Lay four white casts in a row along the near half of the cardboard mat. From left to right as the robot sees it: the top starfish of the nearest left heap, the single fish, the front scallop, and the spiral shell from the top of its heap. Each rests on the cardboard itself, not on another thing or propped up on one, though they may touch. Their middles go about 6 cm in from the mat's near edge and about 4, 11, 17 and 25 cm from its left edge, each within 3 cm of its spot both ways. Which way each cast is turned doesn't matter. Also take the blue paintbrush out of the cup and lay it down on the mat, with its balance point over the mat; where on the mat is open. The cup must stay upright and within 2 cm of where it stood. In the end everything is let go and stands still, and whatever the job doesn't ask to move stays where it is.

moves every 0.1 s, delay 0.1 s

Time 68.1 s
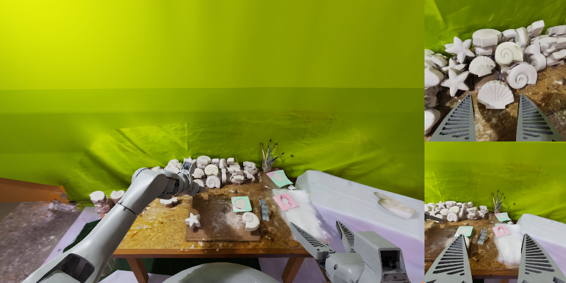C530 R573615330500536593600498501119e552562169 L482659413519572567595504469094e421592285 E500530

L502503505
L502501503e498495505
L501500502500500500495e498496504
L497499503500500501495
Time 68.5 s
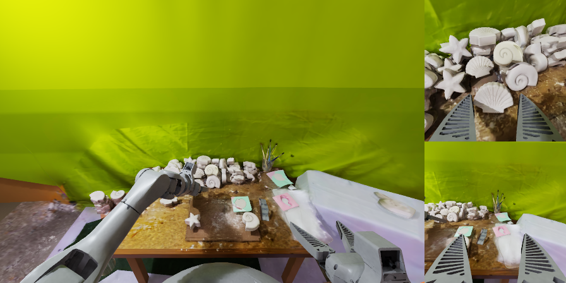C530 R573615330500536593600498501119e552562169 L483660414519572567595504468093e421591287 E500530

L498499501500500501492
L499500500500500500492
L499500500500500500492
L499500500500500500492
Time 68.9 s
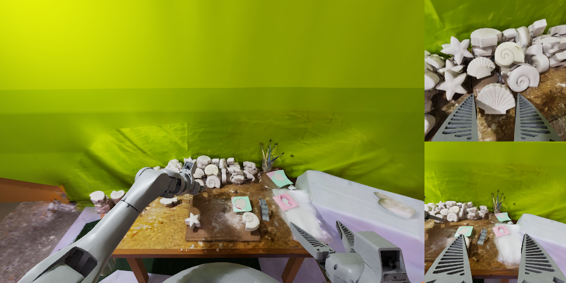C530 R573615330500536593600498501119e552562169 L483660415519572567595504468082e421591287 E500530

L499500500500500500492
L499500500500500500495
L499500500500500500495
L499498497500500500506
